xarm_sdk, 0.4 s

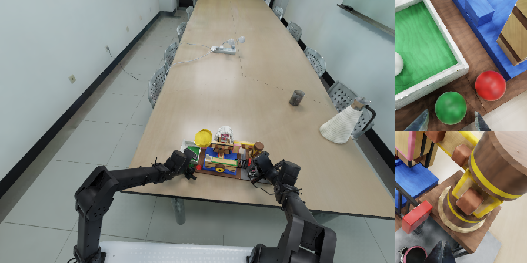R 381 -365 114, 84 22 -50, 43 -83 35, 0. L 403 -33 33, 56 -43 -71, -63 -77 -3, 38. Camera -64 -69 820, 67 0 -74, 2 -100 2
right.set_servo_cartesian([381.3, -364.6, 113.8, 145.0, -52.1, 56.3])
right.set_gripper_position(0)
left.set_servo_cartesian([402.9, -32.9, 32.9, -177.6, -44.6, -40.9])
left.set_gripper_position(369)

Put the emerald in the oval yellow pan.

right.set_servo_cartesian([381.2, -364.6, 113.9, 145.0, -52.1, 56.3])
left.set_servo_cartesian([410.0, -38.3, 26.5, -177.8, -45.1, -40.8])
